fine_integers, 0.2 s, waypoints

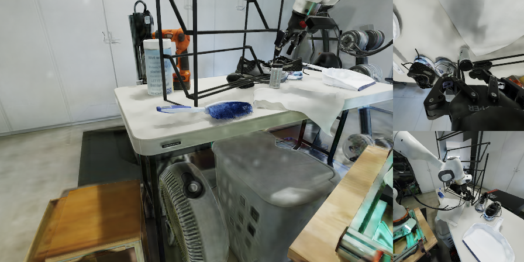R 288 540 148, 8 38 -92, -98 18 0, 74. Camera -636 51 253, 59 68 -43, 75 -66 -1
28782,54012,14839,-17951,21617,3575,7377

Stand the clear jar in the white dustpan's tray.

28691,55423,11839,-18090,21733,3461,7363
